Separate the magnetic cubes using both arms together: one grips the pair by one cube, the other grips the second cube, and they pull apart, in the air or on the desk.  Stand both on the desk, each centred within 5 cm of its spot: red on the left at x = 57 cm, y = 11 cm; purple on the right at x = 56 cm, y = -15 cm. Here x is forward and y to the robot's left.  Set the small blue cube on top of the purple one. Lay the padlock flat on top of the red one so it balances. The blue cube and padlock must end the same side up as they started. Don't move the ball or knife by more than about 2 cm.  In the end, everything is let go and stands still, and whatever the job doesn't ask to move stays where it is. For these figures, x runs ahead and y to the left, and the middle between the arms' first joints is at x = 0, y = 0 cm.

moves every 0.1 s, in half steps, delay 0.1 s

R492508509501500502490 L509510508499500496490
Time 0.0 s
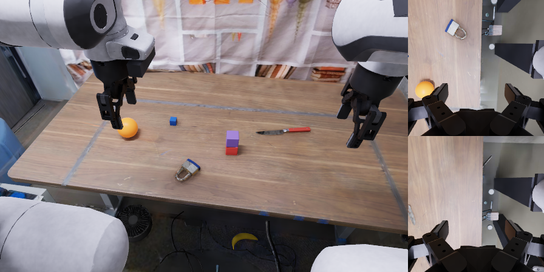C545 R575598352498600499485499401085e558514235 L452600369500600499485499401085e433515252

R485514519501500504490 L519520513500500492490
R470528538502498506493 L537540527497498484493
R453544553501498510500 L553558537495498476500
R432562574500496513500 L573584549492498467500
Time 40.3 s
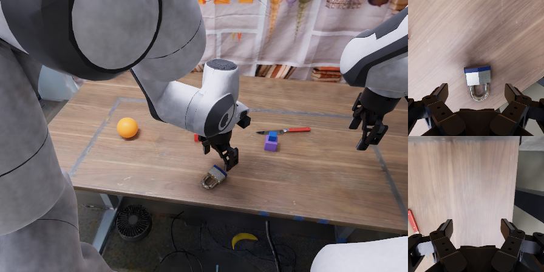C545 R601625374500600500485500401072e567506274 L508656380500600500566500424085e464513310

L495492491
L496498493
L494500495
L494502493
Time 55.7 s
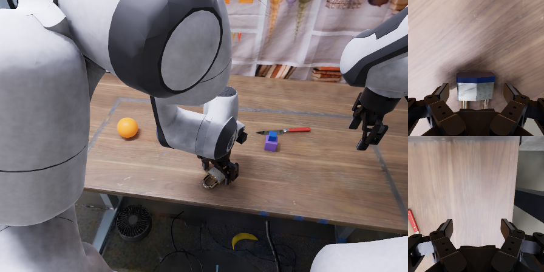C545 R601625374500600500485500401072e567506274 L508673379500600500575500434077e477521317

L499498498500500500460
L499498498500500500460
L499496498500500500460
L499484498500500500460
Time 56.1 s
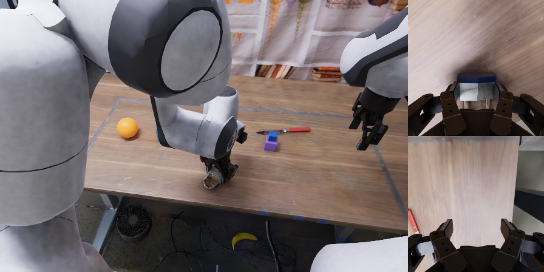C545 R601625374500600500485500401072e567506274 L509673379500600500575500434051e477521317

L499472498500500500460
L499442498500500500460
L498414499
L495396506
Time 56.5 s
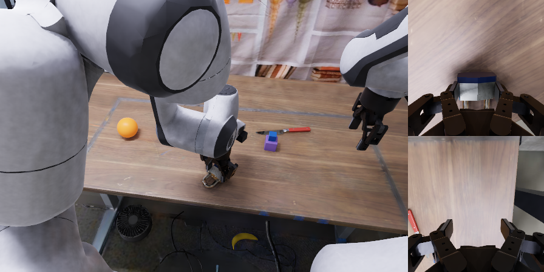C545 R601625374500600500485500401072e567506274 L509671380499600501574501433051e475520316

L494392508
L485408525
L477428542
L470452574
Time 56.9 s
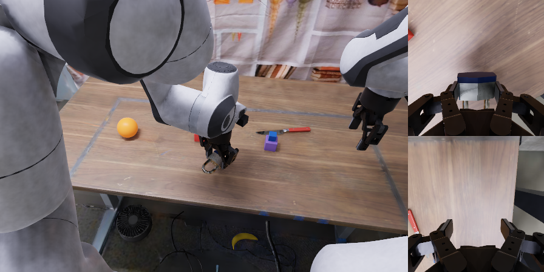C545 R601625374500600500485500401072e567506274 L508658385501600501574500433051e468515313

L461470601
L455482624
L455492636
L461498630
